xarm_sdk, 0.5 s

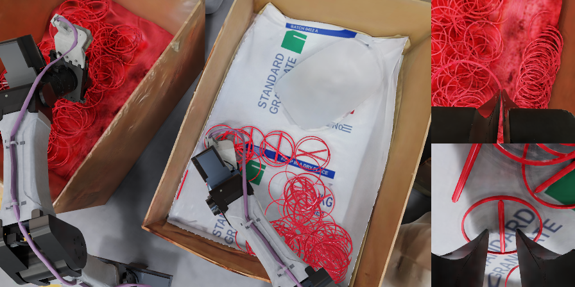R 262 36 176, 16 5 -99, 40 -92 2, 31. L 443 409 311, 64 -12 -76, -18 -98 1, 2. Camera 231 57 1097, 17 4 -98, 23 -97 0
right.set_servo_cartesian([261.8, 36.5, 176.1, 179.1, -9.9, 23.4])
right.set_gripper_position(303)
left.set_servo_cartesian([443.0, 408.6, 311.2, 179.3, -40.8, -9.8])
left.set_gripper_position(20)

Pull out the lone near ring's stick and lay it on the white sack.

right.set_servo_cartesian([261.6, 35.9, 167.6, 178.7, -10.5, 23.8])
right.set_gripper_position(0)
left.set_servo_cartesian([439.7, 407.7, 218.3, 178.9, -36.8, -9.0])
left.set_gripper_position(0)
